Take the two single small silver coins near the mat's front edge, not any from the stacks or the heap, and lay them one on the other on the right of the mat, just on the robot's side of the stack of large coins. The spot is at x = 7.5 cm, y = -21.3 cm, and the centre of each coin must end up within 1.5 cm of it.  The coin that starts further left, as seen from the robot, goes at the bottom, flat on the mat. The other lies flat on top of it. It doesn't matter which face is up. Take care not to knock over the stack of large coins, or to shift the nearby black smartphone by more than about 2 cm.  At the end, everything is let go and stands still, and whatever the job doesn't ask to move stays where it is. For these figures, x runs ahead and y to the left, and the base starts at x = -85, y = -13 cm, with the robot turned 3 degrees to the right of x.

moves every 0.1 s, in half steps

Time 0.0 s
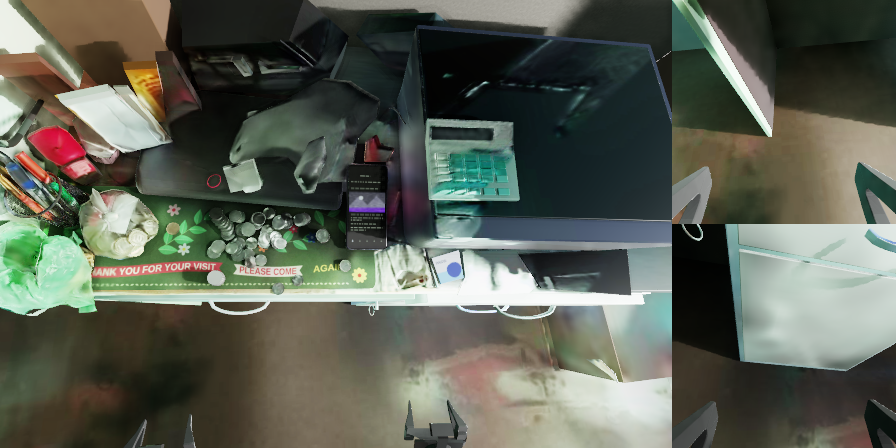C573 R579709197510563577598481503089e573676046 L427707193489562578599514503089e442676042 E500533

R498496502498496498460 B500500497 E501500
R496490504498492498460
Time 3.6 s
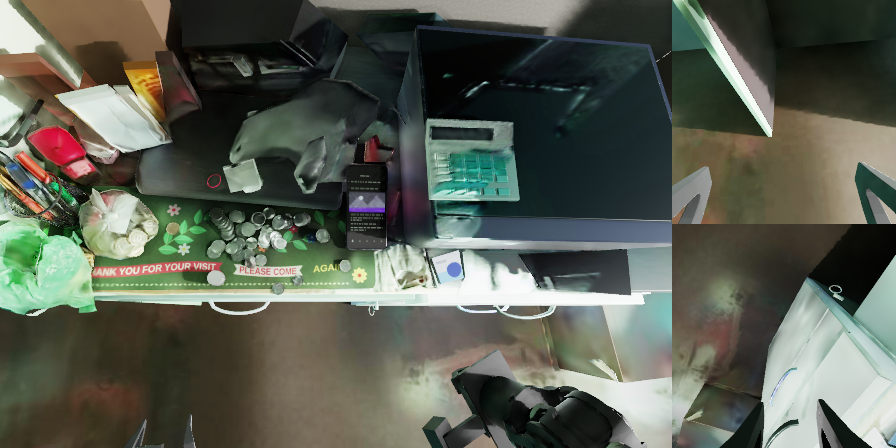C573 R563629224499600502454498589031e620593132 L427707193489562578599514503090e442676042 E500533

R500492500
hold
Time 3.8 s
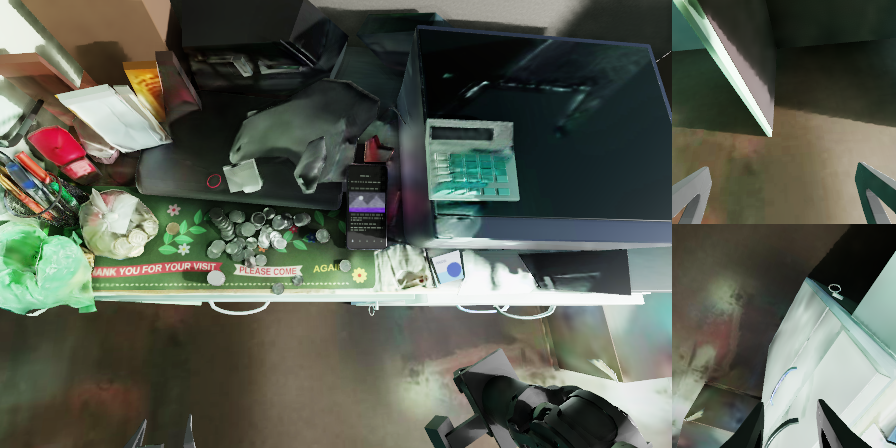C573 R564629224499600501454498589031e620593132 L427707193489562578599514503090e442676042 E500533

R496496498
R496496498
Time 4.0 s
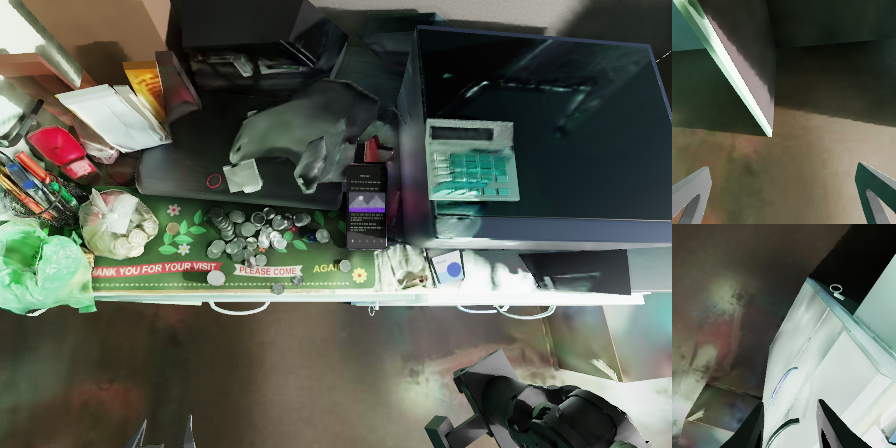C573 R563629224499600501454499589031e620593132 L427707193489562578599514503090e442676042 E500533

R496496498
R498496498
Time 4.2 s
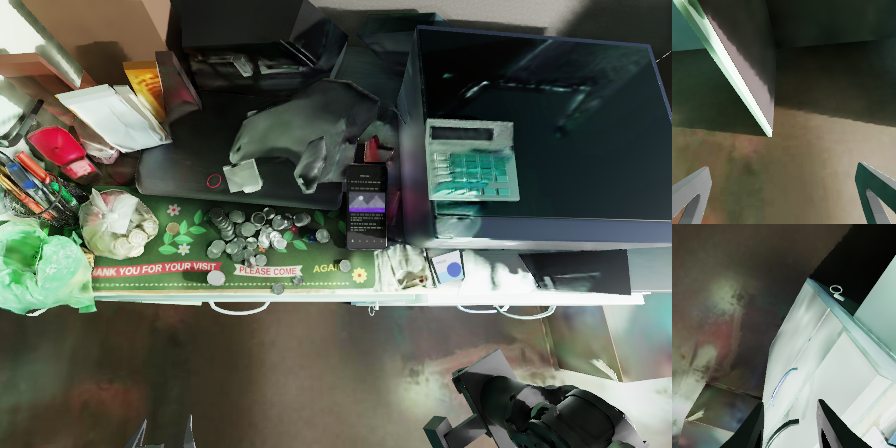C573 R563629224499600501454499589031e619593133 L427707193489562578599514503090e442676043 E500533

R500496500
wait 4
B504500506
B507500511
B511500516
B514500517
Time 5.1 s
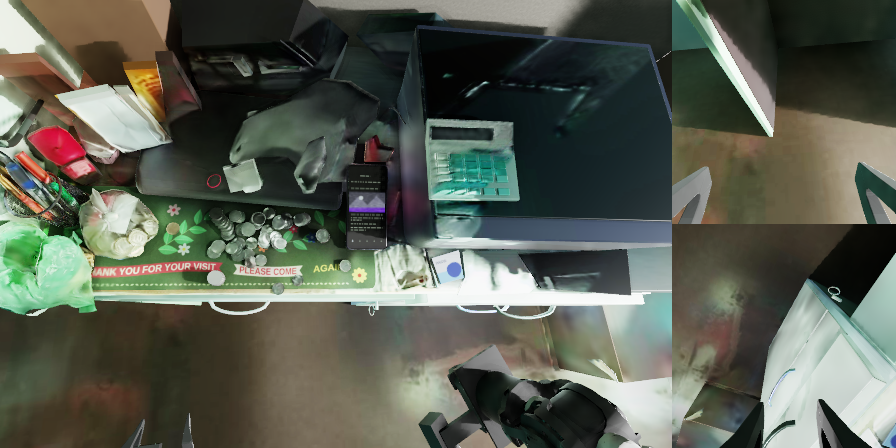C573 R561629225500600500453499588031e618593135 L426707193488562577599514504090e442676043 E500533

R500496500 B515500520
B515500520
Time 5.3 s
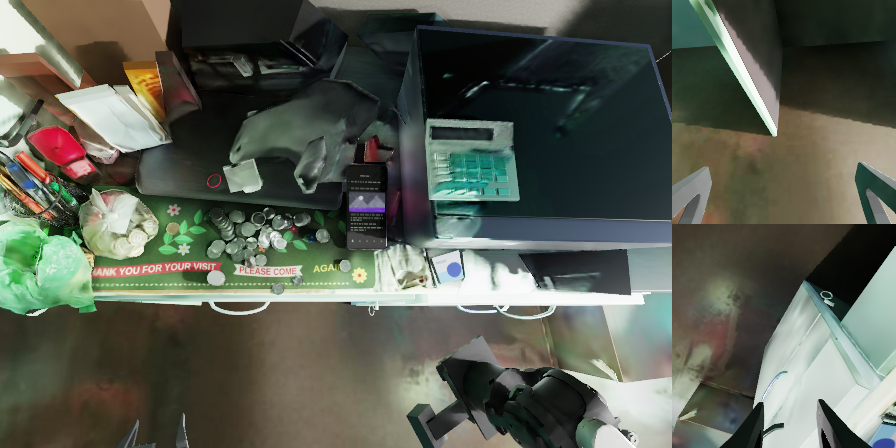C573 R558629228500600500452499588031e617593138 L423707193487562577599514505090e442676043 E500533

B515500519
B515501519
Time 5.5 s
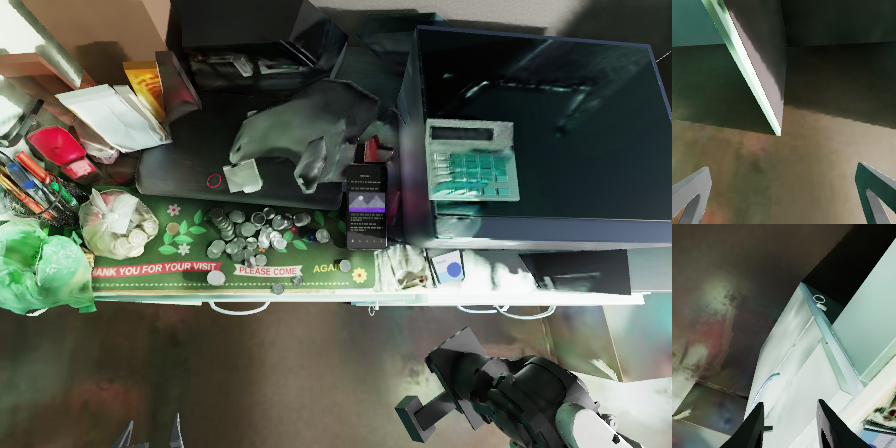C573 R553629231500600500450499586031e614593143 L419707193485562577599514508090e442676044 E500533

B515501519
B515501519
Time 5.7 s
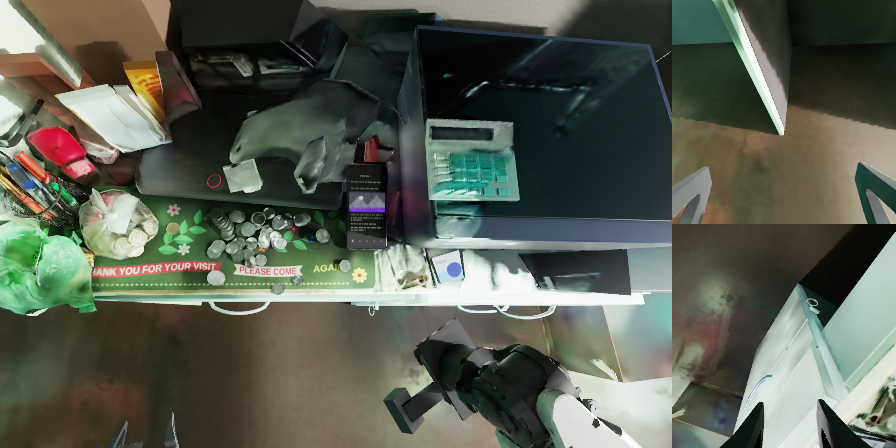C573 R550629234500600500448499585031e612593147 L416707193484562577599514510090e442676044 E500533

B515501519
B514501519
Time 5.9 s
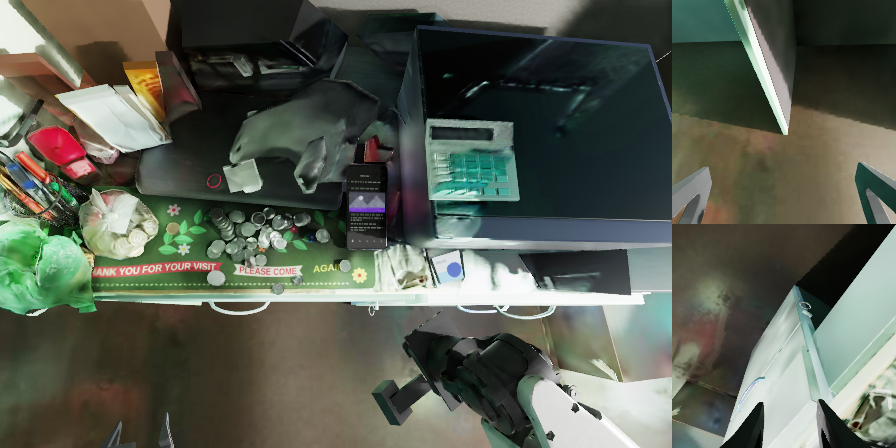C573 R546629236500600500446499584031e610593151 L414707193482562576598514512090e442676045 E500533

B515502519
B515502519
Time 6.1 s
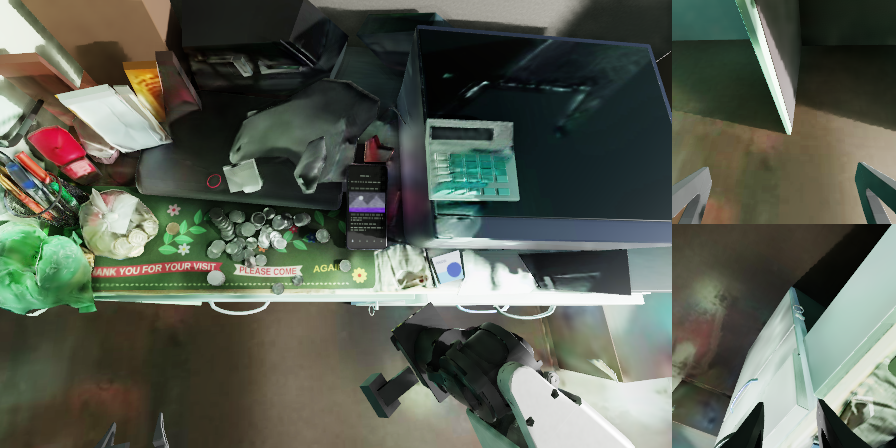C573 R542629239500600500444499583031e608593155 L410707193481562576598514514090e442676045 E500533

B515502519
B515502519
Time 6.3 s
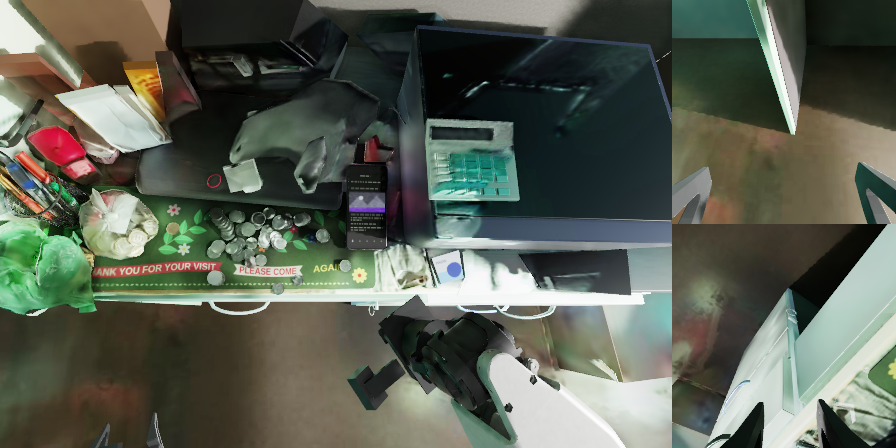C573 R538629241500600500443499582031e606593158 L407707193479562575598514516090e441676046 E500533

B515501519
B515501519
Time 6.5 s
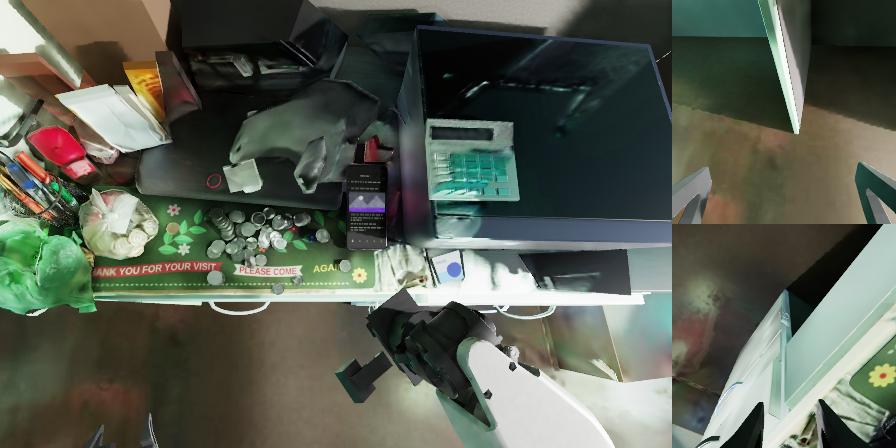C573 R534629244500600500441499581031e603593162 L404707193478562575597514517090e441676046 E500533

B515501519
B515501519
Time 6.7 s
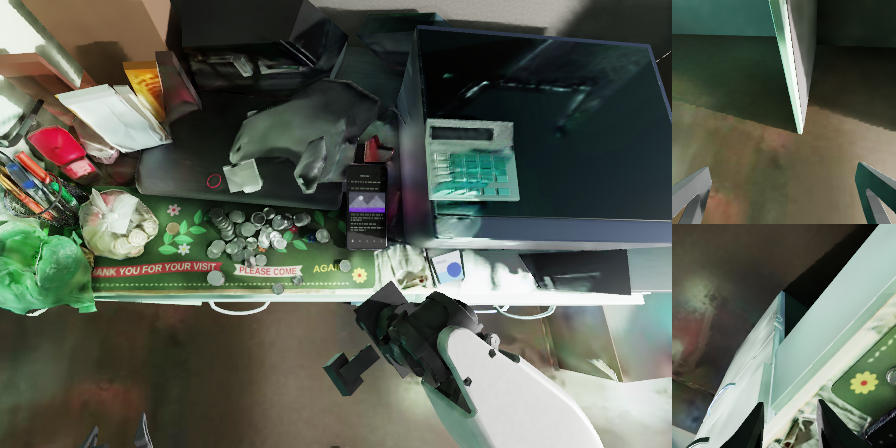C573 R530629246500600500440499580031e601593166 L401707192476562575597514519090e441676046 E500533

B515502519
B515502519
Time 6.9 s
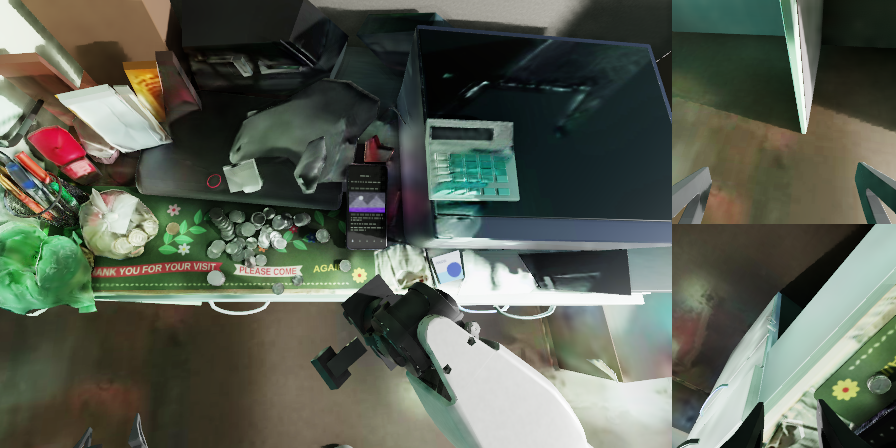C573 R526629248499600500438499578031e598593169 L398707192475562574597514521090e441676047 E500533

B515502519
B515501518
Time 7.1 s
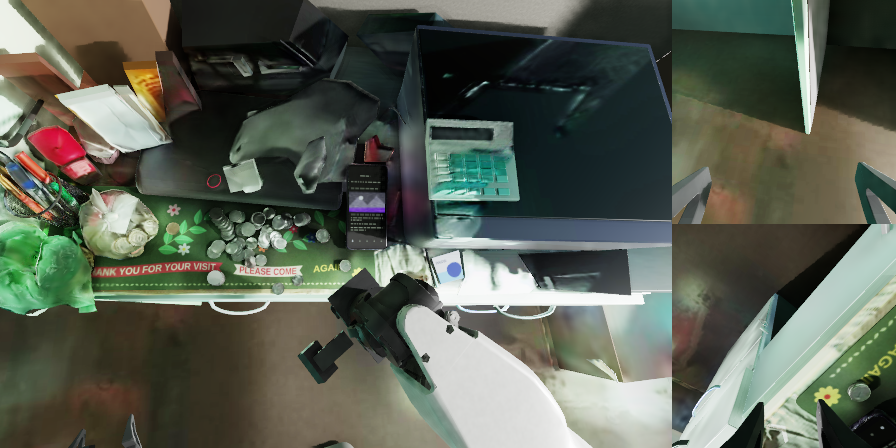C573 R522629250499600500436499577031e596593173 L395707192473562574596514523090e441676047 E500533

B515501518
B515501518
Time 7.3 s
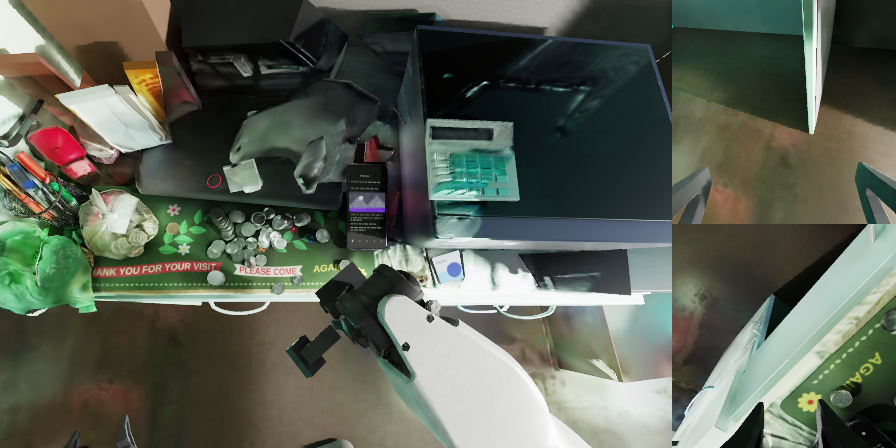C573 R518629252499600500435499576031e593593176 L392707191472562573596514525090e441676048 E500533

R498496499 B515501519
B515502519
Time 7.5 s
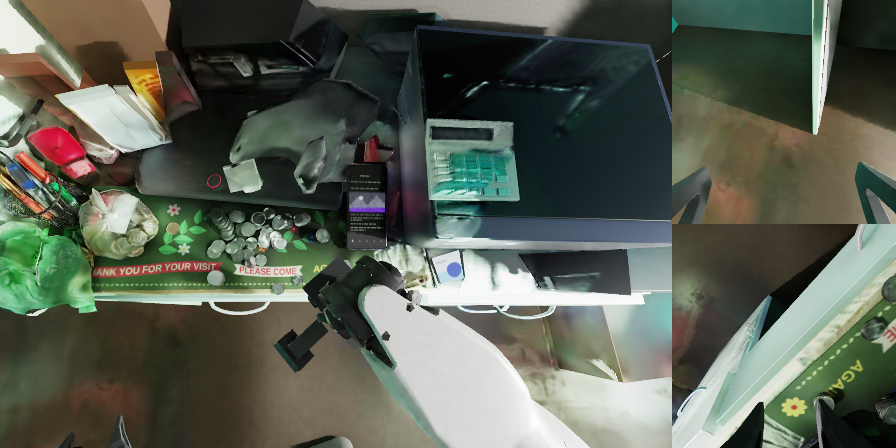C573 R515629254499600500434499575031e591593179 L390707191471562573595514526090e441676048 E500533

B515502519
B515502519
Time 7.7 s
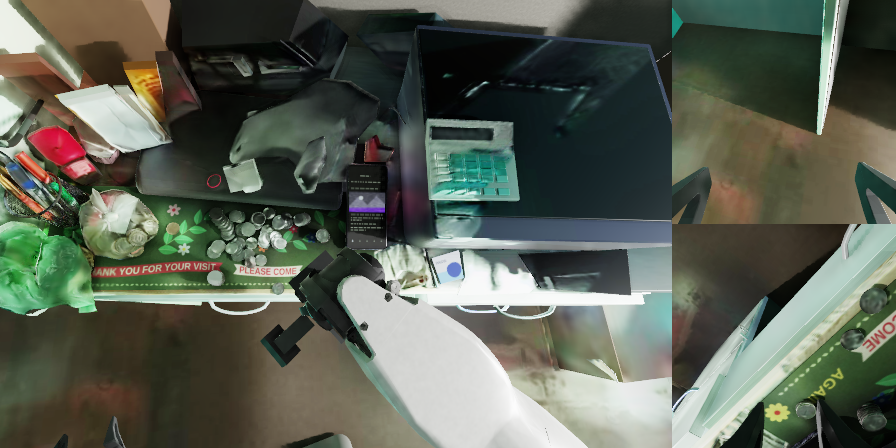C573 R510629255499600500432499574031e588593182 L387707190469562572595514528090e440676049 E500533

B515501519
B515501519
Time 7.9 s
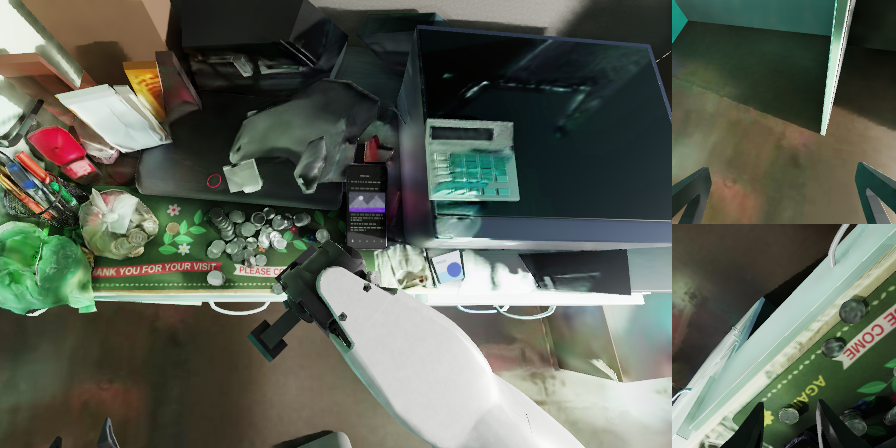C573 R506629257499600500431499572031e585593186 L384707190468562571594514530090e440676049 E500533

B515501519
B515501519
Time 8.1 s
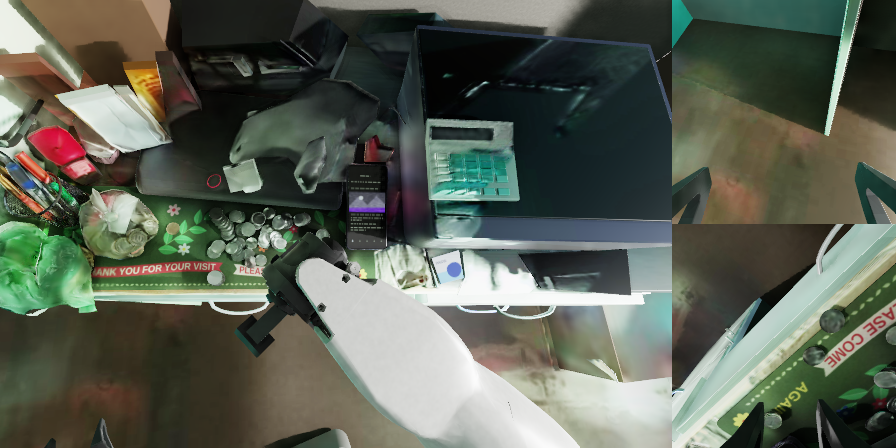C573 R500629259499600500429499571031e582593190 L380707189466562571593514533090e440676050 E500533

B515501519
B512501513
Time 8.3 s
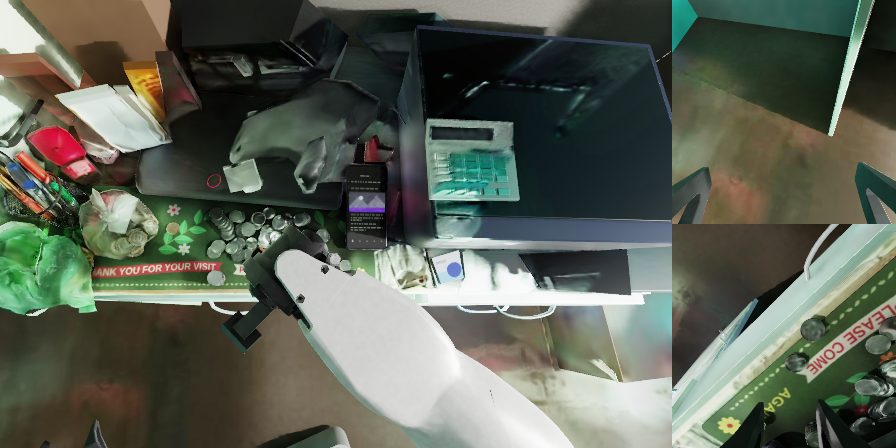C573 R496629261499600500428499569031e579593193 L378707188465562570593514534090e440676050 E500533

B508501508
hold
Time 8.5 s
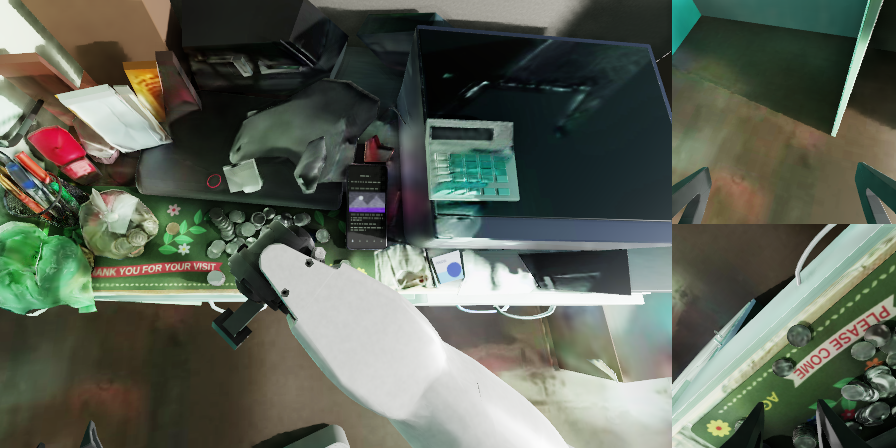C573 R494629262499600500427499568031e577593195 L376707187464562569592514535090e440676050 E500533

hold
hold
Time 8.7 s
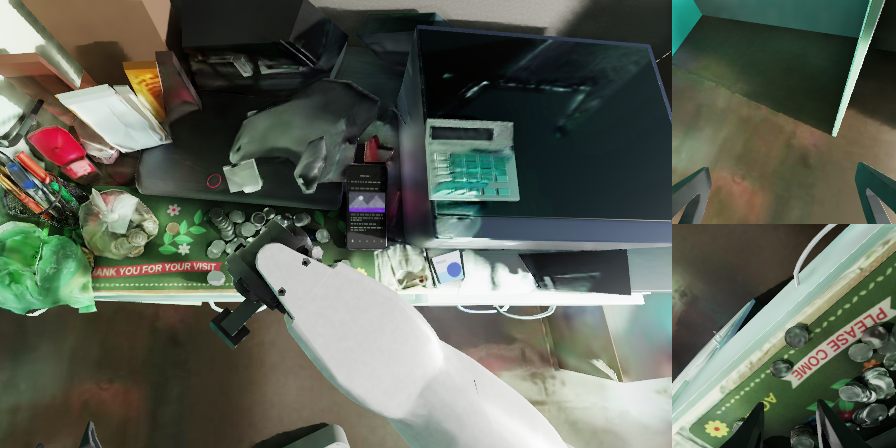C573 R493629262499600500427499568031e577593195 L376707187464562569592514536090e440676050 E500533

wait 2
R500498500500496500500
R498500499500494500500
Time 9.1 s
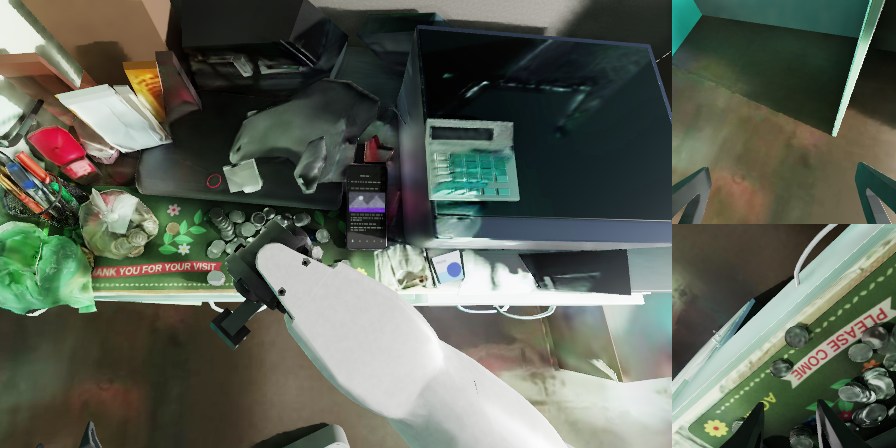C573 R493629262500600500426499568031e577593195 L376707187464562569592514536090e440676050 E500533

R497506497500486500500e509472504
R495510496500478500500e511464504
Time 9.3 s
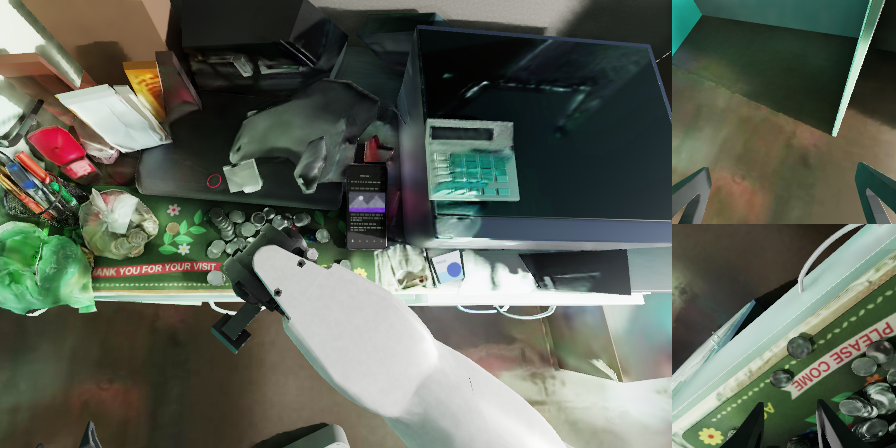C573 R492633260500600498422501562031e577592195 L376707187464562569592514536090e440676050 E500533

R497508501503472499500
R498494506504468501500
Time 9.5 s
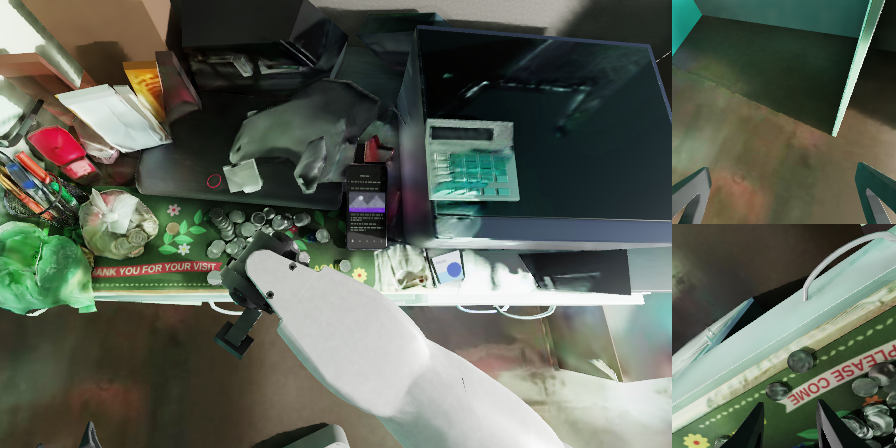C573 R491634260500600499416501554031e577590195 L376707187464562569592514536090e440676050 E500533

R496506500502464501500
R494516498500464500500e506474502
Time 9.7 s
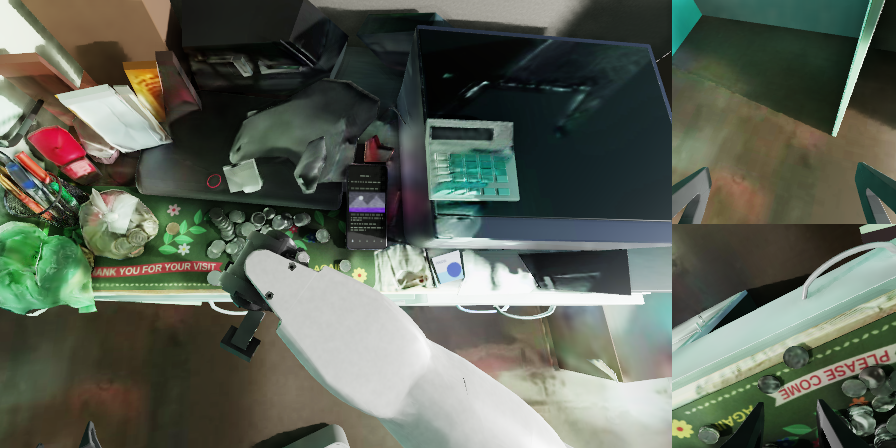C573 R491635260500600500409500542031e577589195 L376707187464562569592514536090e440676050 E500533

R493522495500464500500e505468504
R494514498502464501500
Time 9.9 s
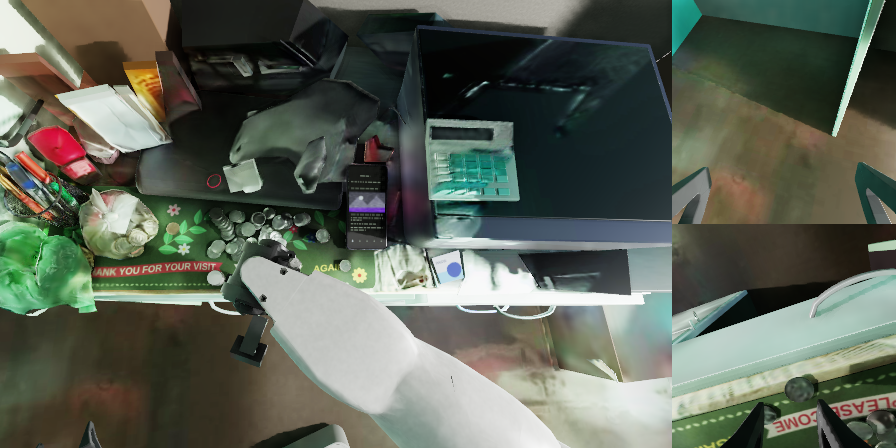C573 R490640258501600498404502530031e577588196 L376707187464562569592514536090e440676050 E500533

R494498504503468503500
R496506500502472501500
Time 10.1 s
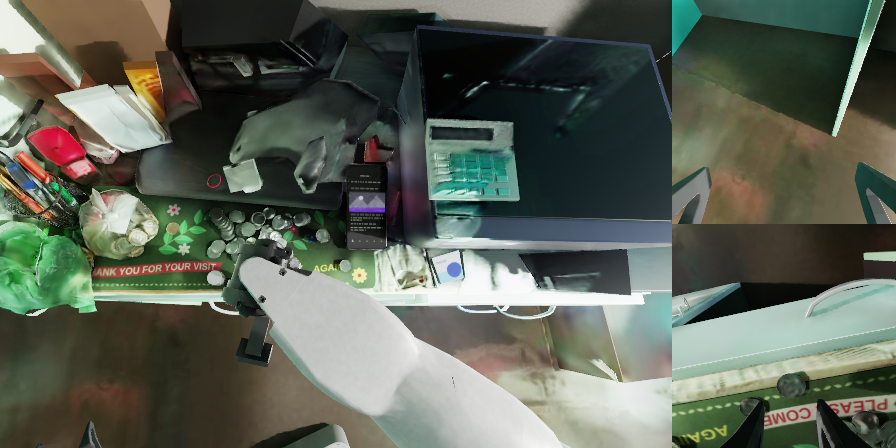C573 R489639259500600499402500519031e578587196 L376707187464562569592514536090e440676050 E500533

R498508499500484500500e501474503
R498510499500490500500e503468503
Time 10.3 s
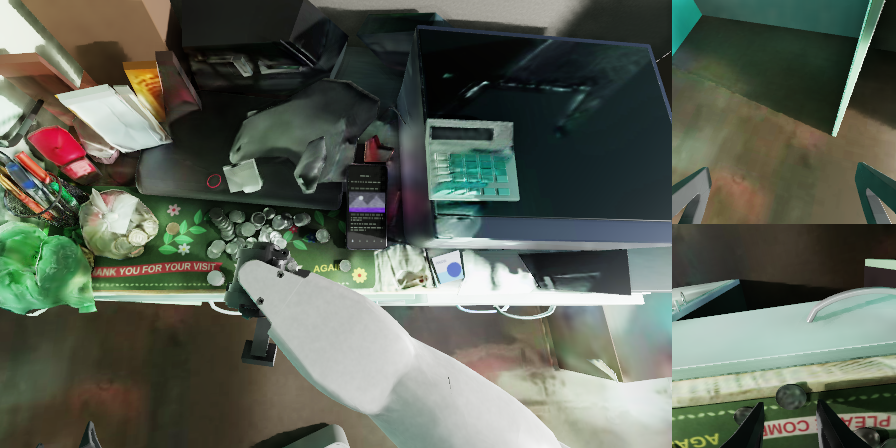C573 R490643258501600498401501514031e578586196 L376707187464562569592514536090e440676050 E500533

R499500504502490501500
R493488506503490503500
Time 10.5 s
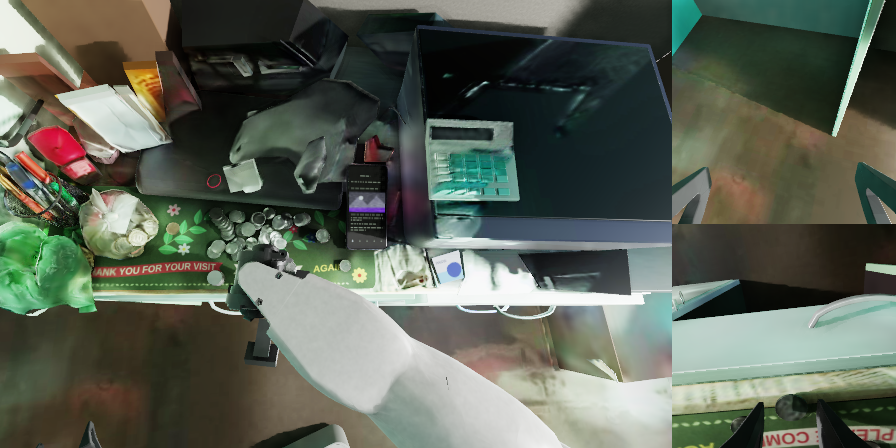C573 R489643258500600499401500510031e578585196 L376707187464562569592514536090e440676050 E500533

R499498504
R501510503
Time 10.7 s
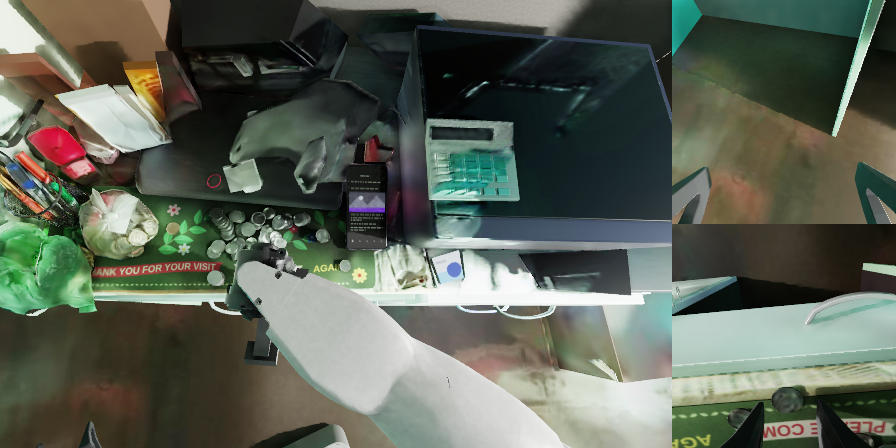C573 R489643258499600499400499509031e578584196 L376707187464562569592514536090e440676050 E500533

R499506502
R502506501e500488500
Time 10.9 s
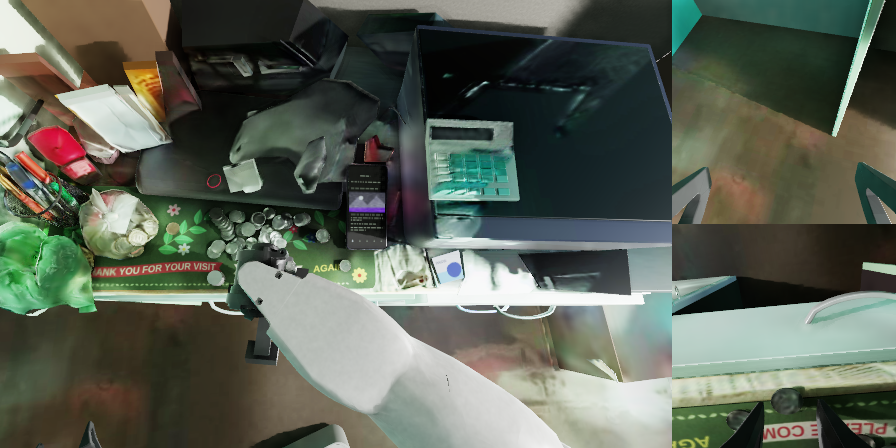C573 R489644258499600499400500509031e578585196 L376707187464562569592514536090e440676050 E500533

R502506501e502488501
R503500503
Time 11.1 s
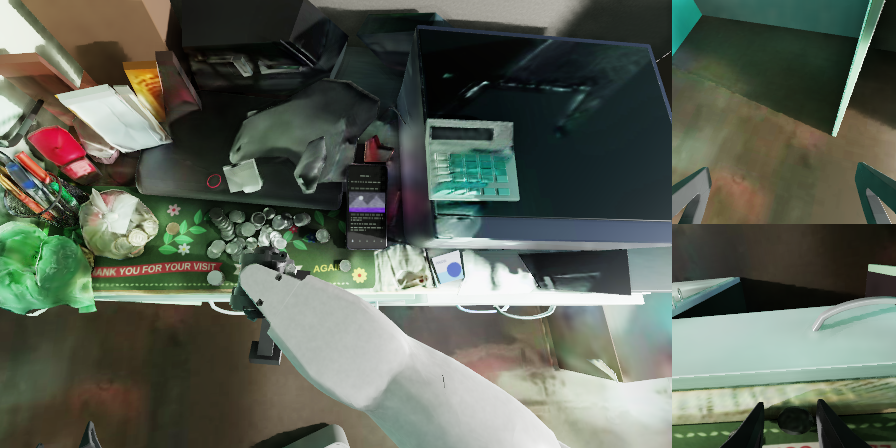C573 R490647258501600499400501509031e578584196 L376707187464562569592514536090e440676050 E500533

R499490504
R499492504
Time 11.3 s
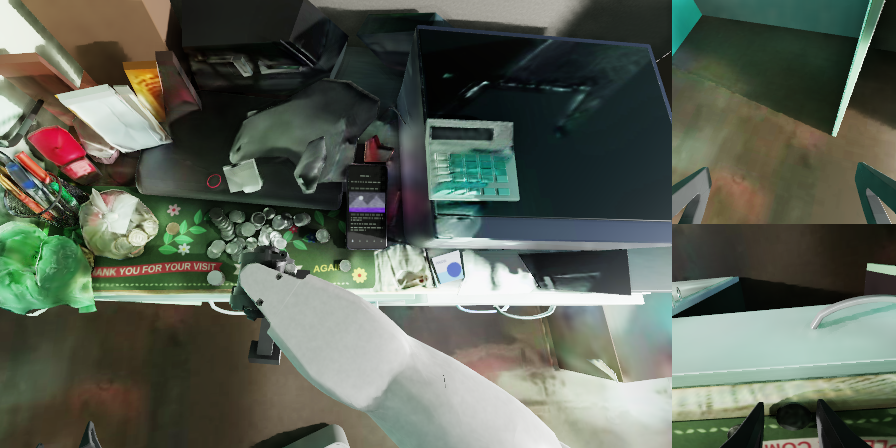C573 R490646258501600499400501509031e578584196 L376707187464562569592514536090e440676050 E500533

R501494503
R499494502
R499494502
R499494502
R501494503
R502496501
R500496500
R500496500
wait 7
R499498502
R500500504
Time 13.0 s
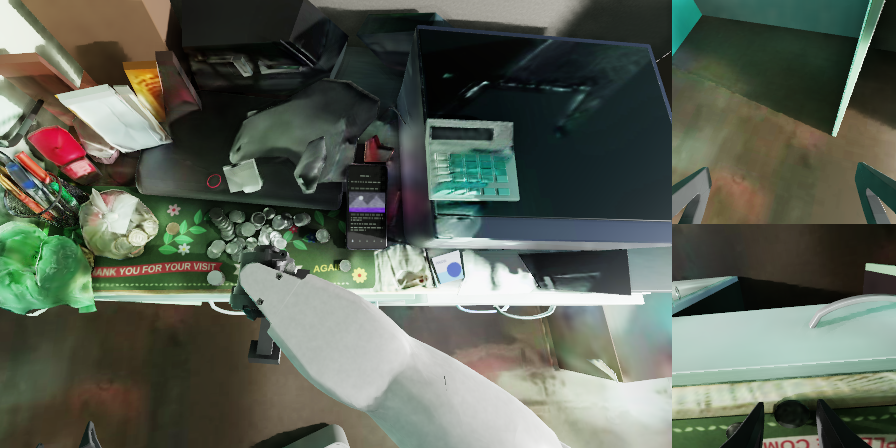C573 R490646258500600499400500509031e578584196 L376707187464562569592514536090e440676050 E500533

R502502507
R503506510
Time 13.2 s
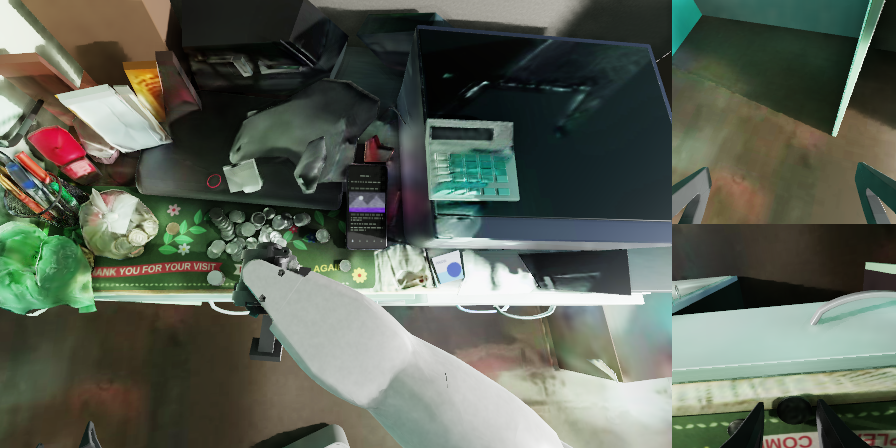C573 R490646259500600499400500509031e578584196 L376707187464562569592514536090e440676050 E500533

R500510506
R497510501
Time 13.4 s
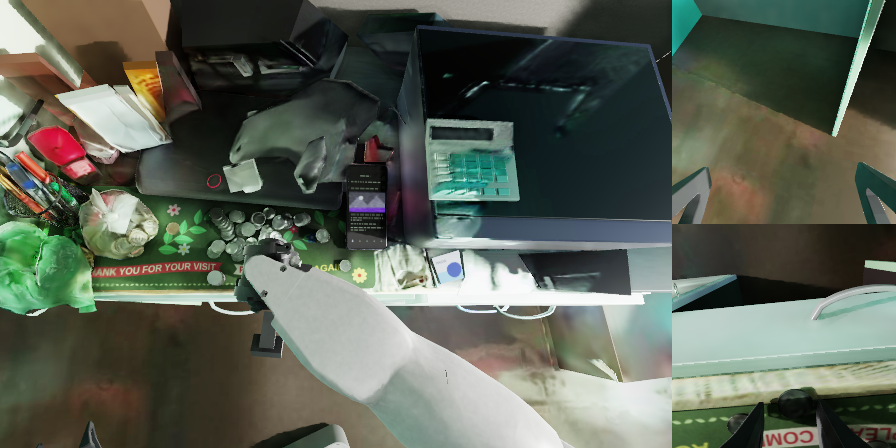C573 R490646260499600500400499509031e578584196 L376707187464562569592514536090e440676050 E500533

R498508499
R499508497
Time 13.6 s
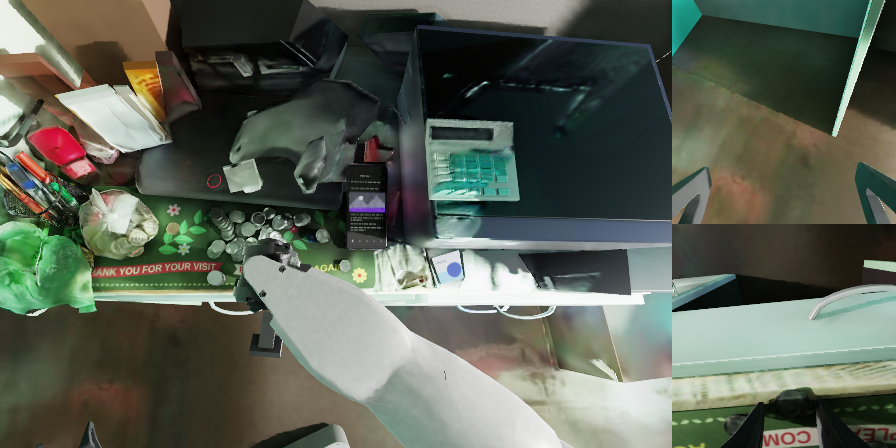C573 R490646261499600500400499509031e577584196 L376707187464562569592514536090e440676050 E500533

R501506498
R499504497
R499504497
R499504497
R498504499
R499504497
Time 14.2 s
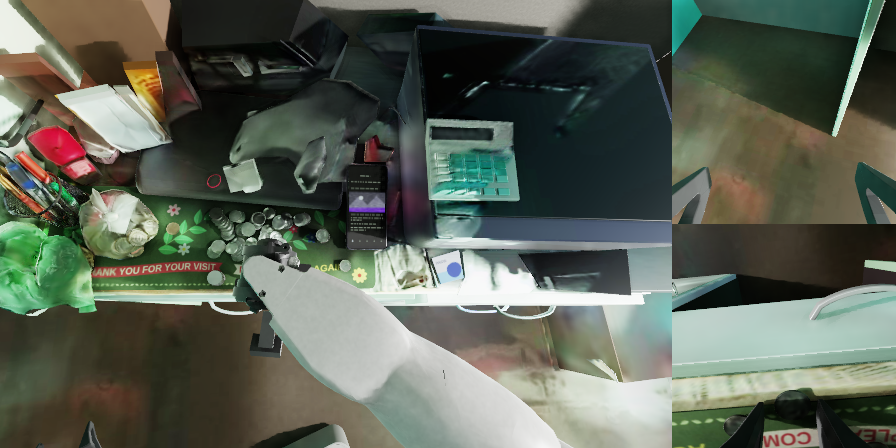C573 R490646261499600500400499509031e577584196 L376707187464562569592514536090e440676050 E500533

hold
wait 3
R500502500500500500495
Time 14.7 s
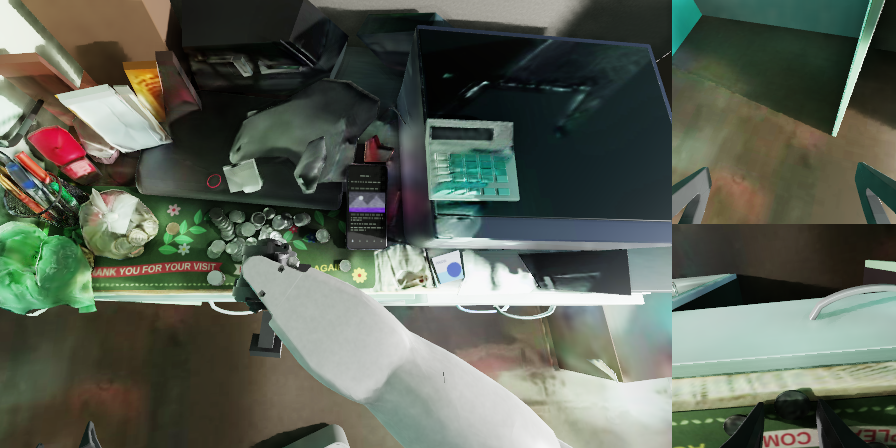C573 R490646261500600500400500509031e577584196 L376707187464562569592514536090e440676050 E500533

R500502500500500500495
R498502499500500500490
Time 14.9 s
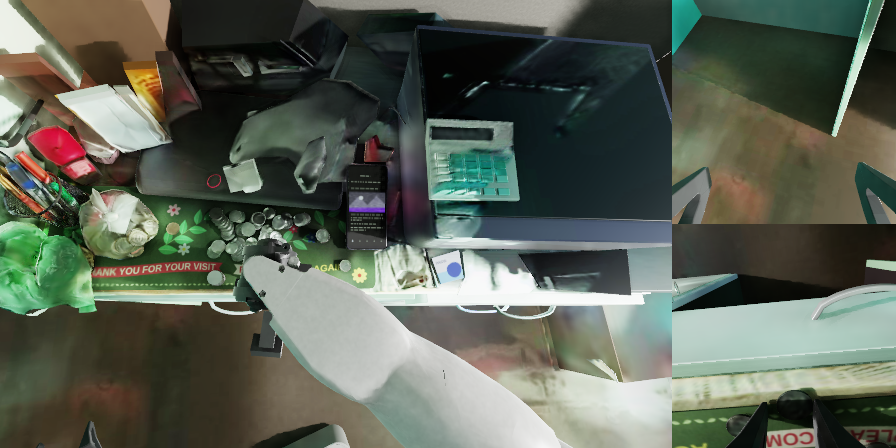C573 R490646261500600500400500509026e577584196 L376707187464562569592514535090e440676050 E500533

R498502499500500500490
R496502499499500502490
